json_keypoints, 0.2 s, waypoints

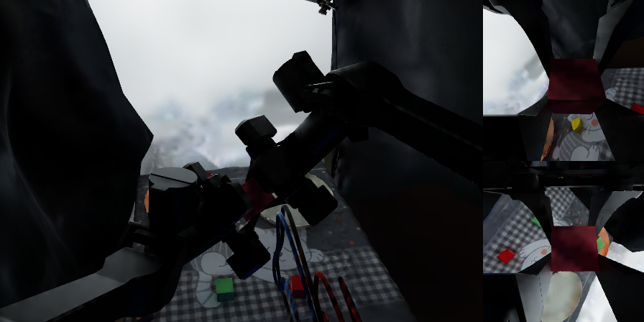R 368 -26 216, 22 48 -85, 73 51 47, 44. L 367 2 193, 68 -67 -30, -71 -51 -47, 44. Camera -69 73 624, 78 -12 -61, -15 -99 0
{"right": {"points": [342.2, -83.1, 318.0, 344.9, -41.9, 200.9, 391.4, -9.6, 230.8]}, "left": {"points": [285.8, 82.3, 228.8, 344.6, -14.7, 178.2, 390.2, 18.2, 208.5]}}

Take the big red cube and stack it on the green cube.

{"right": {"points": [342.0, -83.6, 318.1, 334.1, -50.2, 193.8, 402.5, -2.4, 238.3]}, "left": {"points": [286.5, 82.5, 228.3, 347.1, -13.4, 179.4, 388.7, 16.5, 207.2]}}
